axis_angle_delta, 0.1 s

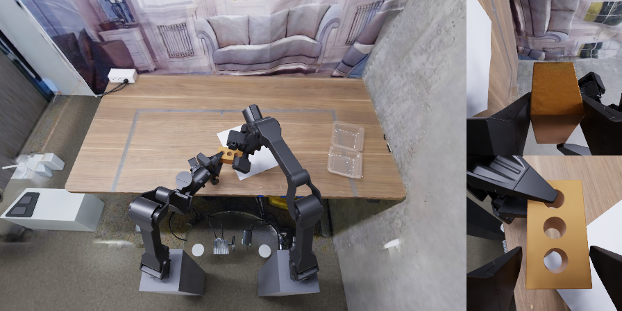R 385 -22 180, 12 47 -88, 98 -19 3, 64. L 387 36 156, 74 -66 8, -3 9 100, 34. Camera -97 -13 977, 51 0 -86, 1 -100 0

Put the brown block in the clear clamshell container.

right position: 0.1 0.3 -0.5; rotation: -0.39 0.83 -0.40 0.2; gripper: 6.3
left rotation: -0.96 -0.12 -0.25 0.1; gripper: 0.0
